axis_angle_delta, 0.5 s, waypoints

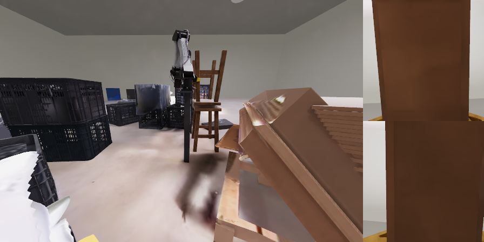R -59 -143 633, -97 -5 -25, 8 -99 -10, 32. L -77 132 625, -98 -1 -22, -1 -100 9, 34. Camera -48 1111 545, 11 -96 -26, -99 -11 0

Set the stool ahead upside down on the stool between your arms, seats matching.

right position: -0.6 0.7 -3.6; rotation: 0.68 0.16 -0.72 4.2; gripper: 0.0
left position: -0.2 0.0 -1.8; rotation: 0.34 0.70 0.63 3.7; gripper: 0.0
